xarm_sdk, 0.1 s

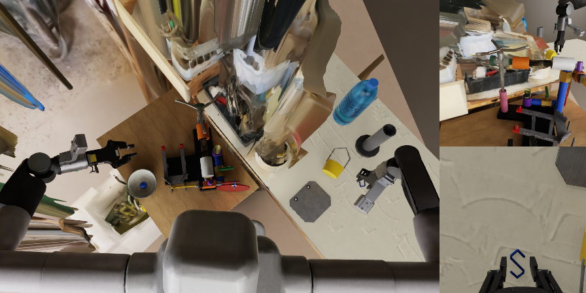R 301 -504 28, 0 0 -100, 62 78 0, 33. L 360 287 140, 32 -88 -34, -94 -34 0, 24. Camera 46 10 1223, 30 -1 -95, 3 -100 1
right.set_servo_cartesian([301.1, -504.0, 28.1, 179.8, 0.1, 141.6])
right.set_gripper_position(393)
left.set_servo_cartesian([360.1, 287.0, 140.2, -179.6, -70.0, -70.3])
left.set_gripper_position(284)

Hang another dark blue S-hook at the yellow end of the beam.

right.set_servo_cartesian([300.3, -503.3, 14.6, 179.8, 0.1, 141.5])
right.set_gripper_position(394)
left.set_gripper_position(296)
